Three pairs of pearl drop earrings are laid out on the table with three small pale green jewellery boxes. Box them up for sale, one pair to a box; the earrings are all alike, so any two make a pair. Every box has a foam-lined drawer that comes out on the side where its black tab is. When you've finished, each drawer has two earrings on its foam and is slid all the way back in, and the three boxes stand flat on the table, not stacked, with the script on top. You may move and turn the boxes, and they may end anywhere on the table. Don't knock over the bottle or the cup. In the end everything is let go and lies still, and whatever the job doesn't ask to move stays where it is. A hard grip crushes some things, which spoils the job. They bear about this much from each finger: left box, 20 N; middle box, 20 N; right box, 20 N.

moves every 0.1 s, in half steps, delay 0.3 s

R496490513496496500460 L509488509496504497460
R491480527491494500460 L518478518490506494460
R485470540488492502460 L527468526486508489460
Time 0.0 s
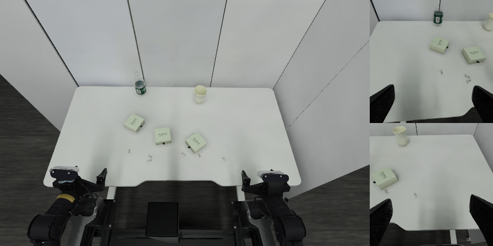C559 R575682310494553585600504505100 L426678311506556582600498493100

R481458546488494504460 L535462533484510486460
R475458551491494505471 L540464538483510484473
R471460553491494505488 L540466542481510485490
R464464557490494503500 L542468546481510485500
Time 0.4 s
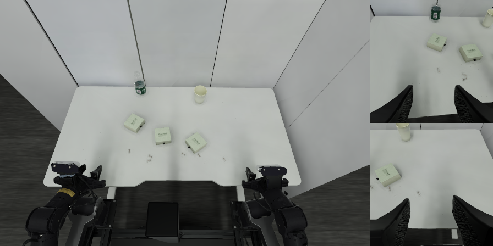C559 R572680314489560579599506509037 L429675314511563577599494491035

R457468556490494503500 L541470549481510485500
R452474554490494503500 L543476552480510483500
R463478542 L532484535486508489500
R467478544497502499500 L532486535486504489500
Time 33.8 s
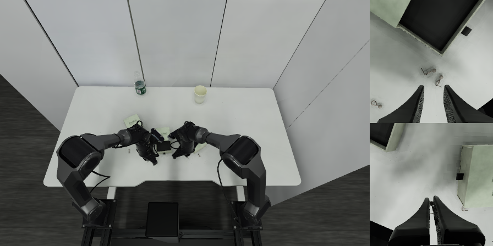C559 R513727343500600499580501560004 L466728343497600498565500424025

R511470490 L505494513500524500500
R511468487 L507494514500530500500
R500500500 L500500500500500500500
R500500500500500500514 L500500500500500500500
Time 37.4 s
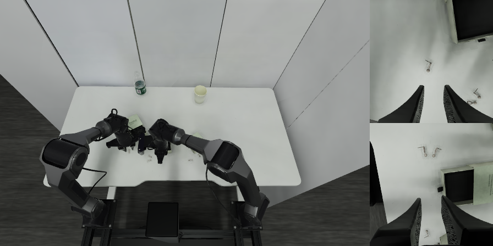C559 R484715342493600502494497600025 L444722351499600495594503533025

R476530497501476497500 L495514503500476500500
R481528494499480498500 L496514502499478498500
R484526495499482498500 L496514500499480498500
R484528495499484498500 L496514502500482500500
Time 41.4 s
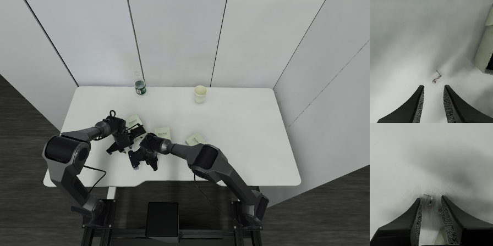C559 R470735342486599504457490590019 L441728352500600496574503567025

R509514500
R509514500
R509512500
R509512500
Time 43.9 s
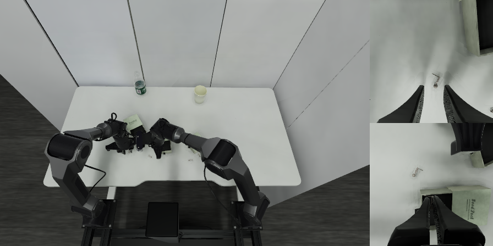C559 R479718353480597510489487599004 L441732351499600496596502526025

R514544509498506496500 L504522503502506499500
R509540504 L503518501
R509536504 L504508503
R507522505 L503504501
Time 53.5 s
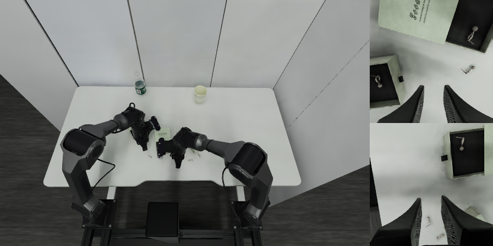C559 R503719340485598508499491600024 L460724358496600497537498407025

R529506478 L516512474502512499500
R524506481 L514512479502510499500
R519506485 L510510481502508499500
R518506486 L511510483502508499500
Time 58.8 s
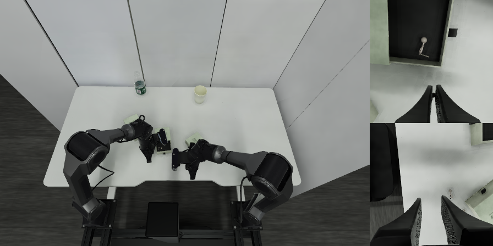C559 R517719330484598509500491600024 L466728350496600498526499403004

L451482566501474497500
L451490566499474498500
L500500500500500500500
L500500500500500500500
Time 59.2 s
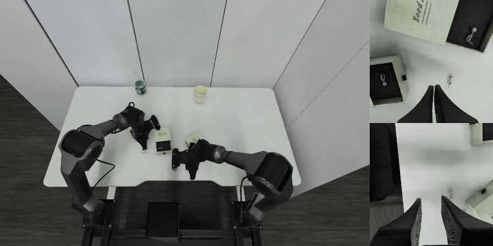C559 R517719330484598509500491600024 L457722363496600499541500409002

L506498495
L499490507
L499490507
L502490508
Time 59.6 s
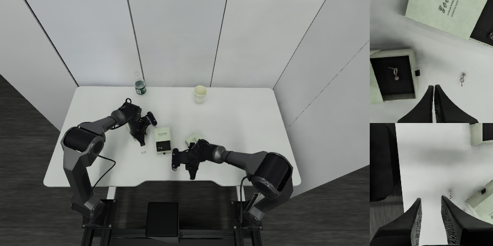C559 R517719330484598509500491600024 L455724365496600497544499410002

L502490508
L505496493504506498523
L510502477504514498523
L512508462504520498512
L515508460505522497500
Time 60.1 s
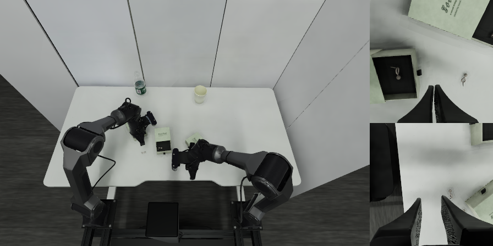C559 R517719330484598509500491600024 L455723365496600497545499411007

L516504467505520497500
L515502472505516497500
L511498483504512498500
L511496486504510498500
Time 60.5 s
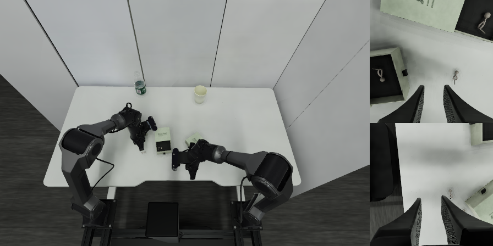C559 R517719330484598509500491600024 L455726360496600497537499407025

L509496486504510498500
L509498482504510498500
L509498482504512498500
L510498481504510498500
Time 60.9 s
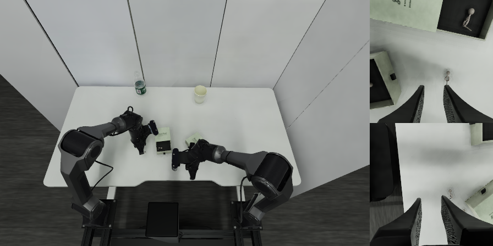C559 R517719330484598509500491600024 L457727356496600497531499405025

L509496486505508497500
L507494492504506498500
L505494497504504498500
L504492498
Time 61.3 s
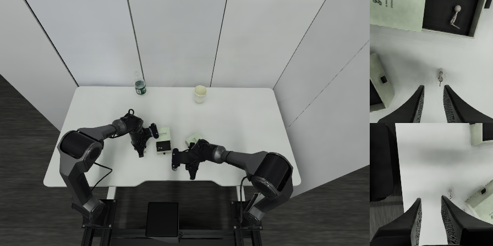C559 R517719330484598509500491600024 L457728354496600498527499404025

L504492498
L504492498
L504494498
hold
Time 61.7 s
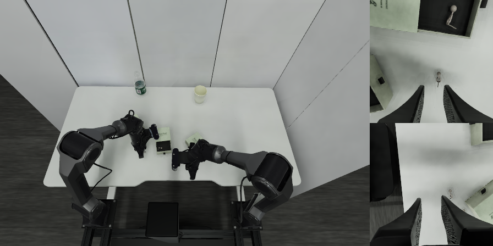C559 R517719330484598509500491600024 L458728353496600498527499404025

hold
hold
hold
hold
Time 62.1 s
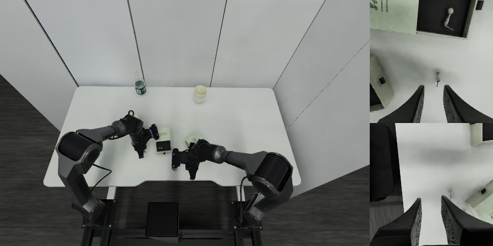C559 R517719330484598509500491600024 L458727353497600499526500403025

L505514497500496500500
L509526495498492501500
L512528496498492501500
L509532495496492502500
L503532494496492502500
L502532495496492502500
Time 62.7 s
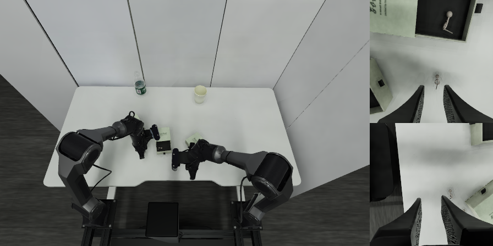C559 R517719330484598509500491600024 L460729353497600500527501404025

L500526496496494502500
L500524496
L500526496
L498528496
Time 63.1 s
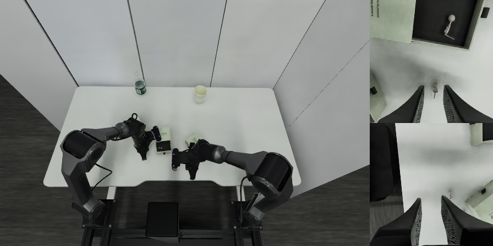C559 R517719330484598509500491600024 L460732353497600500529501404025

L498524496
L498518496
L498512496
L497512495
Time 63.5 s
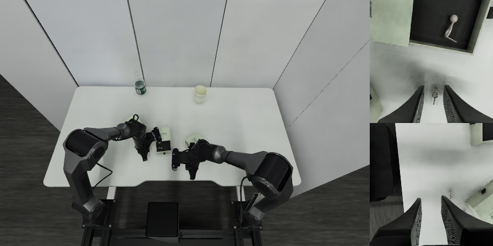C559 R517719330484598509500491600024 L461734353497600500530501404025

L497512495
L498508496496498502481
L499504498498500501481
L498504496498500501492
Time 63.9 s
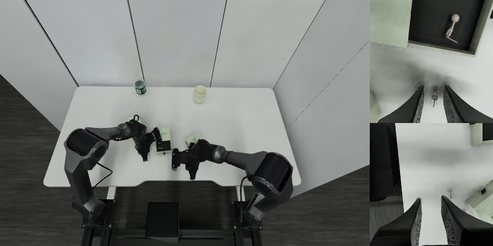C559 R517719330484598509500491600024 L461735352497600499530500405025

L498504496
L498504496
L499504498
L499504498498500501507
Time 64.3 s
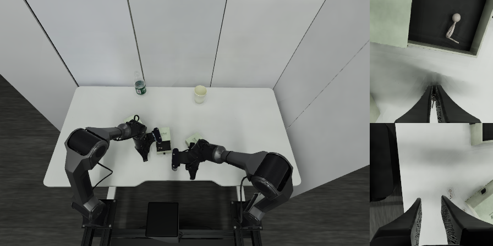C559 R517719330484598509500491600024 L461735352497600499530500405005

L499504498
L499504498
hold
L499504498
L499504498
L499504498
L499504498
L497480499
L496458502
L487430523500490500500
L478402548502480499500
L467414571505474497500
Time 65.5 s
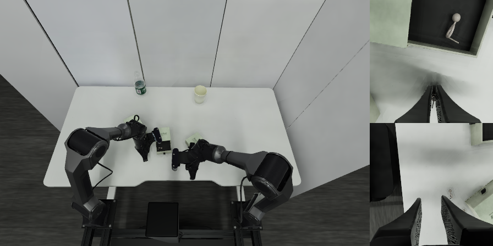C559 R517719330484598509500491600024 L460735352496600498530499405005

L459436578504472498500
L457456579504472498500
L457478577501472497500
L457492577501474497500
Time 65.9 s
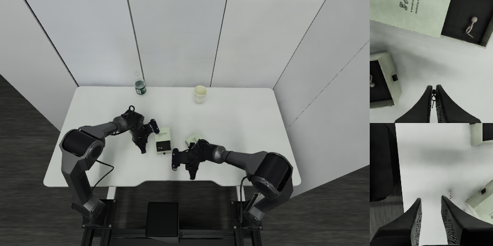C559 R517719330484598509500491600024 L456724361496600498540500409005

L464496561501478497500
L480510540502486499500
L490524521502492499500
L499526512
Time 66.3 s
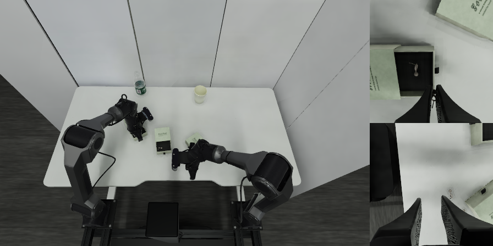C559 R517719330484598509500491600024 L449724373496600497553500415005

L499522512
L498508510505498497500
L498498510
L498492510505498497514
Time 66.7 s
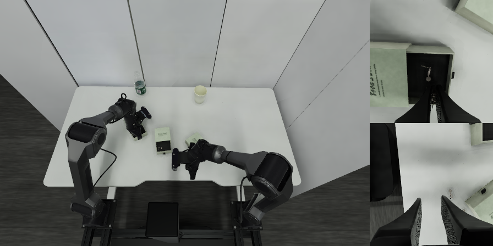C559 R517719330484598509500491600024 L448729374496600495555498416005

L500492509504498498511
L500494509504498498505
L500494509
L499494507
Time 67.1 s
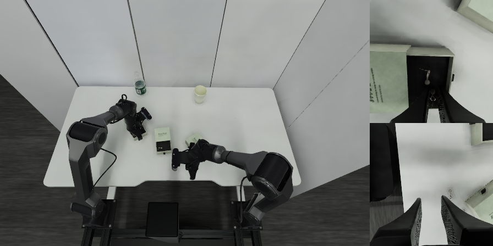C559 R517719330484598509500491600024 L448730374496600495555498416016

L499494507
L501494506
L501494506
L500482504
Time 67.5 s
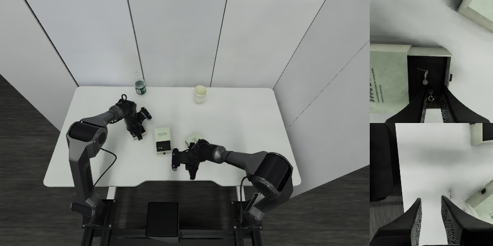C559 R517719330484598509500491600024 L448730374496600496555499417016

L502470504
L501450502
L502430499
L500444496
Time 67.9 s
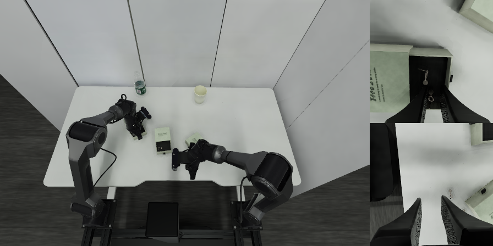C559 R517719330484598509500491600024 L448730375497600496555499417016

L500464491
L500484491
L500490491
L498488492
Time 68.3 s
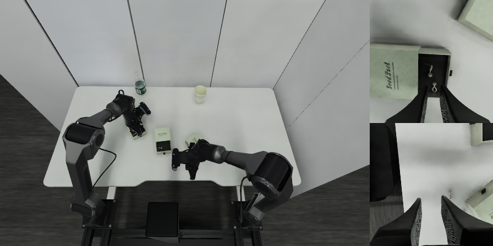C559 R517719330484598509500491600024 L448722377497600499556501417016

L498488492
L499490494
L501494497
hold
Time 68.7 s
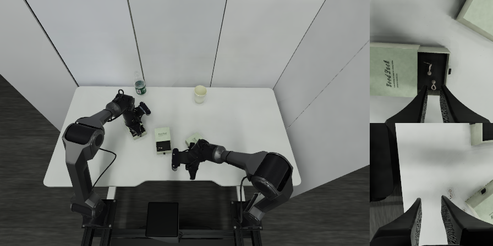C559 R517719330484598509500491600024 L448722376497600498556500417016

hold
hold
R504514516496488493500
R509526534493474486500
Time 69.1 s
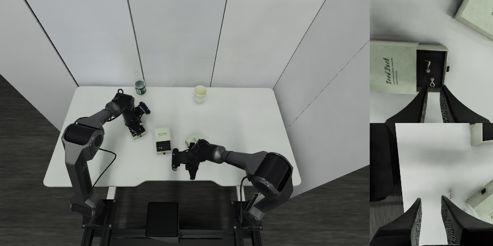C559 R517719330484598509500491600024 L448721376497600497556500417016

R511530544491466482500
R511524542490468485500
R510520533491474487500
R508512523494482492500
R505508518495486494500
